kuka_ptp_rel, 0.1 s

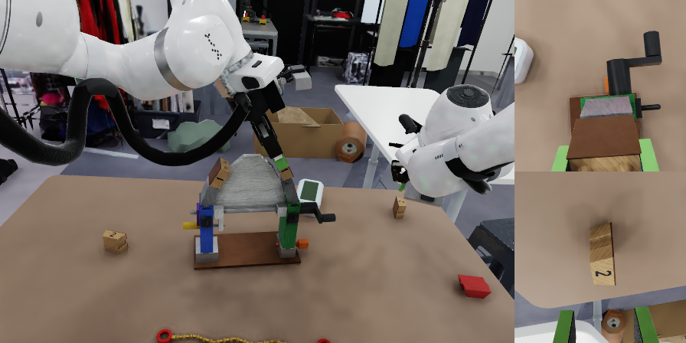R joints 3 10 -4 -123 -19 163 -146, 680 -416 123, 49 -13 -86, 27 96 1, 42. L joints -12 13 -24 -96 -19 127 57, 545 -51 256, 7 -47 -88, -99 -15 0, 44. Camera -115 16 593, 87 -3 -49, -1 -100 6

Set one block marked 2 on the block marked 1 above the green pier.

R: PTP_REL {A1 -0.05, A2 0.04, A3 0.00, A4 0.03, A5 0.04, A6 0.00, A7 -0.07}
R: GRIP(41.8)
L: PTP_REL {A1 0.00, A2 0.04, A3 0.01, A4 0.04, A5 0.05, A6 -0.03, A7 0.07}
L: GRIP(4.2)
